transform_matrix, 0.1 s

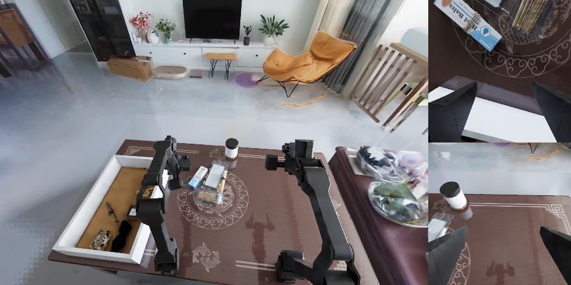R 357 -231 295, 77 0 -63, -2 -100 -2, 86. L 343 250 133, 4 -10 -99, -97 -26 -1, 69. Camera -128 35 888, 70 5 -72, 5 -100 -1
right matrix: 0.633 -0.018 0.774 0.357 -0.024 -1.000 -0.003 -0.231 0.773 -0.016 -0.634 0.295; gripper: 0.086
left matrix: 0.257 -0.966 0.037 0.343 -0.960 -0.260 -0.100 0.250 0.106 -0.010 -0.994 0.133; gripper: 0.069

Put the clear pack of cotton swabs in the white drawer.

right matrix: 0.632 -0.017 0.775 0.357 -0.022 -1.000 -0.004 -0.231 0.775 -0.015 -0.632 0.295
left matrix: 0.118 -0.993 0.022 0.327 -0.987 -0.119 -0.105 0.181 0.107 -0.009 -0.994 0.117; gripper: 0.073
